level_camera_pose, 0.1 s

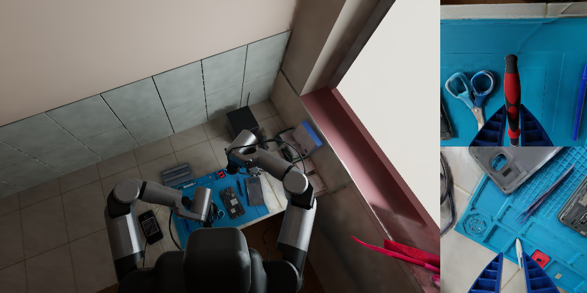R 62 1181 386, 0 100 -1, -55 0 -84, 21. L -80 1202 165, 0 100 0, -92 0 -39, 15. Camera 1254, -1 92 39, 100 1 0
R516795346500600499445500416021 L480801291500600500408500461015

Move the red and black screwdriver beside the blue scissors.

L480803291500600500408500461000
